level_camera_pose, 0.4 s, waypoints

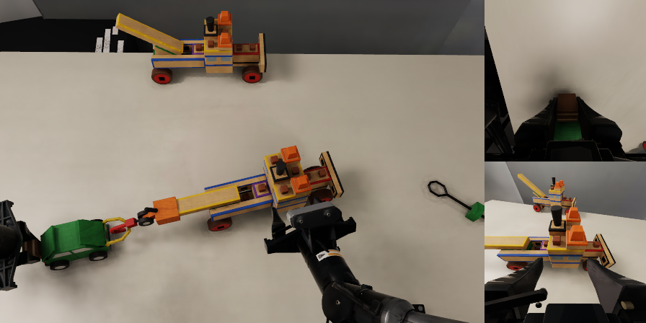R 110 744 256, -23 51 83, 97 2 25, 77. L -408 815 194, 19 98 6, -26 -1 97, 32. Camera 865, 1 90 43, 100 -1 0
R528686314477551583597502525077 L398704298519598506474499597032

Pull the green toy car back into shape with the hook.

R526691321477551583597502525079 L398704298519598506474499597019
